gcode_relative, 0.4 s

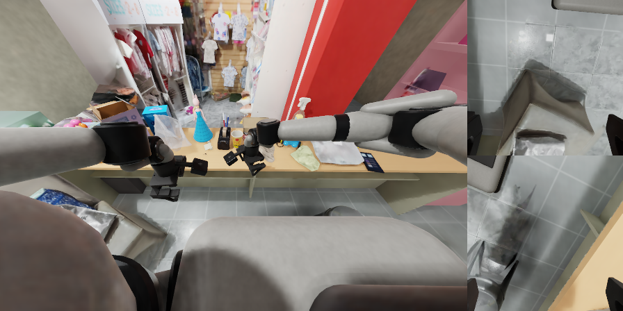R 430 -10 145, 0 0 -100, 91 42 0, 89. L 286 241 218, 0 0 -100, -100 -9 0, 89. Base. Camera 61 60 592, 70 0 -72, 0 -100 0

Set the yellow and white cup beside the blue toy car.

M100 (base) 19.4 3.5 0.0
